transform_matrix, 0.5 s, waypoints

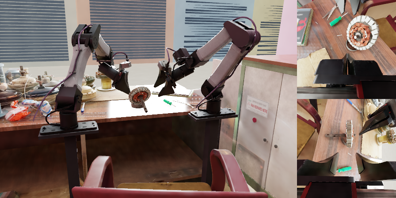R 202 -116 92, 20 86 -47, 86 7 51, 60. L 300 11 66, -47 -73 -49, -83 56 -4, 0. Camera -891 276 375, 92 -29 -27, -30 -96 1
right matrix: -0.473 0.857 0.205 0.202 0.506 0.074 0.859 -0.116 0.721 0.510 -0.469 0.092; gripper: 0.060
left matrix: -0.304 -0.826 -0.474 0.300 -0.382 0.562 -0.734 0.011 0.873 -0.042 -0.486 0.066; gripper: 0.000

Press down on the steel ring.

right matrix: -0.516 0.836 0.187 0.202 0.458 0.085 0.885 -0.111 0.724 0.542 -0.426 0.100
left matrix: -0.234 -0.824 -0.516 0.288 -0.358 0.566 -0.742 0.006 0.904 0.011 -0.427 0.075
